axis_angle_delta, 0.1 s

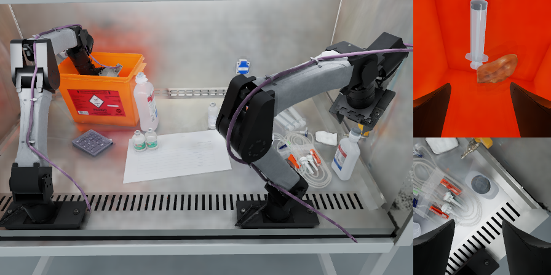R 129 -502 219, 46 -46 -76, -71 -71 0, 58. L 506 320 83, 17 -15 -97, -98 9 -18, 73. Camera -472 -128 681, 76 0 -64, 0 -100 -1

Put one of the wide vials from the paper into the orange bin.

right position: 0.0 0.0 0.0; rotation: 0.17 -0.68 0.71 0.1; gripper: 5.8
left position: 0.6 -1.0 7.8; rotation: 0.31 -0.93 0.20 7.4; gripper: 7.3
